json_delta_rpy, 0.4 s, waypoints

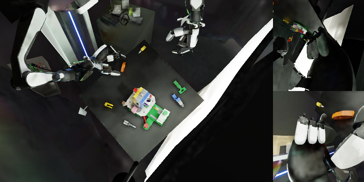R 288 10 52, 61 36 -71, 51 -86 1, 75, tips 32 126 71, 38 24 79, 22 74 5, 36 74 -9, 47 74 -25. L 422 247 135, -15 -98 -14, 70 -1 -71, 55, tips 43 -113 77, 42 -32 80, 28 -73 16, 41 -70 3, 56 -67 -11. Camera 691 -271 1244, -19 19 -96, 70 71 0

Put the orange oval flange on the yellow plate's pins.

{"right": {"position": {"x": 4.0, "y": 2.9, "z": -15.9}, "rotation": {"roll": 0.2, "pitch": 0.2, "yaw": 0.0}, "grip": 0.85, "thumb": {"thumb_x": 0.1, "thumb_y": -0.4, "thumb_z": 0.0}, "index": {"index_x": 0.0, "index_y": 0.3, "index_z": 0.0}}, "left": {"position": {"x": -0.2, "y": 0.2, "z": 0.0}, "rotation": {"roll": 0.2, "pitch": 0.2, "yaw": 0.1}, "grip": 0.63, "thumb": {"thumb_x": 0.1, "thumb_y": 1.5, "thumb_z": -0.1}, "index": {"index_x": 0.1, "index_y": -0.8, "index_z": -0.2}}}
